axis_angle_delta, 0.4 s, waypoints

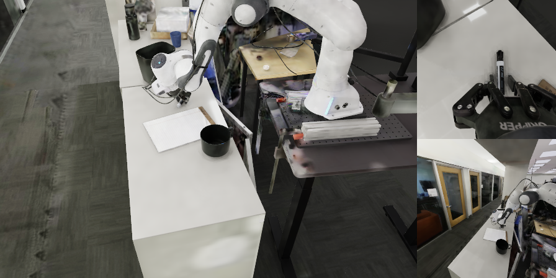R 556 -331 16, -25 -42 -87, -87 49 1, 38. Camera 560 1007 957, -7 -74 -67, -99 10 0

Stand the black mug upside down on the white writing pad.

position: -1.9 2.6 13.5; rotation: 0.42 -0.52 -0.74 6.5; gripper: 5.4
